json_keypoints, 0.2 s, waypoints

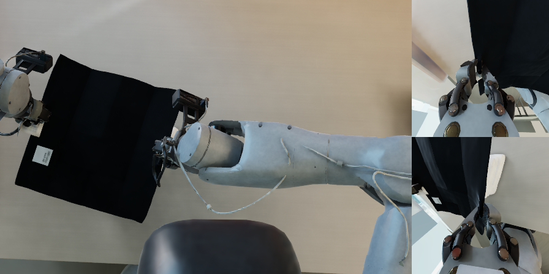R 340 105 169, 11 43 -90, -22 -87 -45, 9. L 407 387 165, -1 1 -100, -24 -97 0, 9. Camera 189 7 1271, 17 1 -99, 5 -100 0
{"right": {"points": [326.7, 53.0, 276.3, 343.0, 117.2, 175.3, 336.7, 92.4, 162.6]}, "left": {"points": [407.2, 386.4, 285.0, 403.2, 373.3, 165.0, 410.0, 401.1, 165.1]}}

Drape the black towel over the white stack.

{"right": {"points": [325.1, 50.6, 258.3, 339.9, 110.8, 155.1, 335.5, 93.5, 146.3]}, "left": {"points": [408.5, 389.7, 268.8, 406.2, 380.4, 148.8, 410.8, 399.8, 148.8]}}
